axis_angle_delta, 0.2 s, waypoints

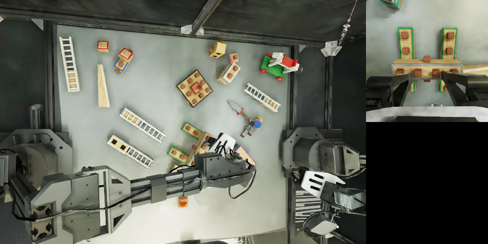R -25 -273 197, -1 1 -100, -34 -94 -1, 34. L 28 -21 78, -1 -1 -100, -87 50 0, 45. Camera 144 198 711, -3 -24 -97, 1 -97 24

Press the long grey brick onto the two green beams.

right position: 0.0 0.0 0.0; gripper: 3.5
left position: 0.0 0.1 -0.2; rotation: 0.96 0.21 -0.17 0.3; gripper: 0.0
